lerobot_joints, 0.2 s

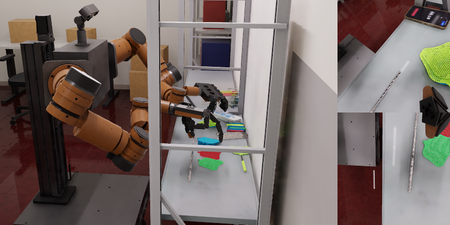R joints 148 -94 12 79 -28 -106 -102, 487 -158 143, -1 0 -100, -77 64 1, 112, tips -94 -58 161, -150 -178 145, -125 -198 142, -37 -90 43, -19 -109 35. L joints -135 -95 -49 55 -132 105 -71, 539 318 85, -20 6 -98, 20 98 2, 127, tips -94 55 163, -162 190 137, -137 212 133, -37 90 43, -19 109 34. Camera 508 -1777 851, -9 93 -34, 100 10 0
{"right_j1.pos": 147.8, "right_j2.pos": -94.3, "right_j3.pos": 12.3, "right_j4.pos": 79.3, "right_j5.pos": -27.7, "right_j6.pos": -106.3, "right_j7.pos": -101.6, "right_grip.pos": 75, "right_thumb_x.pos": -94.3, "right_thumb_y.pos": -58.4, "right_thumb_z.pos": 160.7, "right_index_x.pos": -150.1, "right_index_y.pos": -177.7, "right_index_z.pos": 145.1, "right_middle_x.pos": -125.4, "right_middle_y.pos": -198.4, "right_middle_z.pos": 142.2, "right_ring_x.pos": -36.8, "right_ring_y.pos": -89.9, "right_ring_z.pos": 42.9, "right_little_x.pos": -19.1, "right_little_y.pos": -109.2, "right_little_z.pos": 34.5, "left_j1.pos": -134.6, "left_j2.pos": -95.4, "left_j3.pos": -49.0, "left_j4.pos": 55.2, "left_j5.pos": -132.5, "left_j6.pos": 105.3, "left_j7.pos": -71.1, "left_grip.pos": 84, "left_thumb_x.pos": -93.9, "left_thumb_y.pos": 54.6, "left_thumb_z.pos": 162.7, "left_index_x.pos": -161.8, "left_index_y.pos": 189.9, "left_index_z.pos": 136.5, "left_middle_x.pos": -137.3, "left_middle_y.pos": 211.7, "left_middle_z.pos": 133.0, "left_ring_x.pos": -36.7, "left_ring_y.pos": 90.3, "left_ring_z.pos": 42.7, "left_little_x.pos": -18.5, "left_little_y.pos": 109.2, "left_little_z.pos": 34.2}

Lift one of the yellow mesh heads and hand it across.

{"right_j1.pos": 147.8, "right_j2.pos": -94.3, "right_j3.pos": 12.3, "right_j4.pos": 79.3, "right_j5.pos": -27.7, "right_j6.pos": -106.3, "right_j7.pos": -101.6, "right_grip.pos": 75, "right_thumb_x.pos": -93.7, "right_thumb_y.pos": -58.4, "right_thumb_z.pos": 160.6, "right_index_x.pos": -150.3, "right_index_y.pos": -177.9, "right_index_z.pos": 145.0, "right_middle_x.pos": -126.1, "right_middle_y.pos": -199.1, "right_middle_z.pos": 141.7, "right_ring_x.pos": -37.1, "right_ring_y.pos": -90.3, "right_ring_z.pos": 42.8, "right_little_x.pos": -19.0, "right_little_y.pos": -109.3, "right_little_z.pos": 35.0, "left_j1.pos": -135.6, "left_j2.pos": -94.8, "left_j3.pos": -52.1, "left_j4.pos": 52.7, "left_j5.pos": -132.9, "left_j6.pos": 106.9, "left_j7.pos": -73.7, "left_grip.pos": 83, "left_thumb_x.pos": -93.5, "left_thumb_y.pos": 55.0, "left_thumb_z.pos": 162.5, "left_index_x.pos": -161.8, "left_index_y.pos": 189.9, "left_index_z.pos": 136.5, "left_middle_x.pos": -137.4, "left_middle_y.pos": 211.8, "left_middle_z.pos": 133.0, "left_ring_x.pos": -36.6, "left_ring_y.pos": 90.3, "left_ring_z.pos": 43.1, "left_little_x.pos": -18.6, "left_little_y.pos": 109.2, "left_little_z.pos": 34.0}
